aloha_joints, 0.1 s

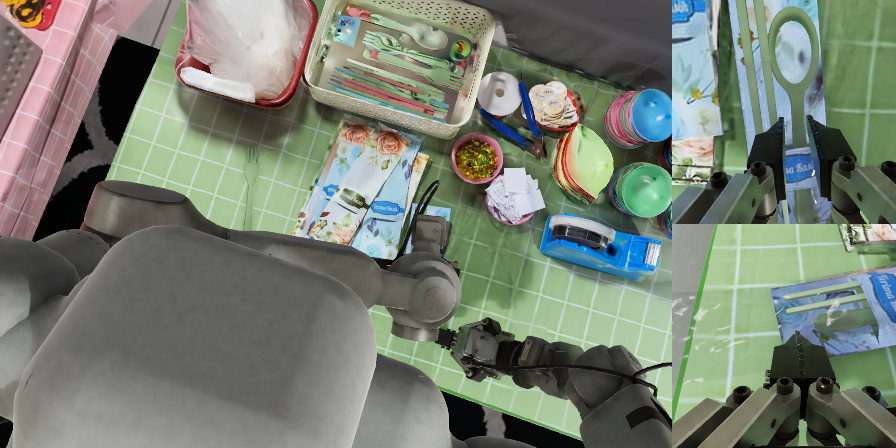R joints -64 44 -22 64 3 31 -38, 174 -167 9, 0 74 -67, 100 0 0, 0. L joints 40 -89 55 -71 -98 -3 -68, 268 -132 28, 21 -4 -98, 18 -98 8, 14. Camera 65 -57 1495, 15 5 -99, 34 -94 0
[0.704, -1.549, 0.965, -1.248, -1.713, -0.056, -1.188, 0.14, -1.111, 0.765, -0.376, 1.124, 0.048, 0.537, -0.665, 0.00]

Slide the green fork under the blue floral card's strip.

[0.690, -1.506, 0.947, -1.360, -1.723, -0.057, -1.271, 0.28, -1.111, 0.765, -0.376, 1.124, 0.048, 0.537, -0.665, 0.00]
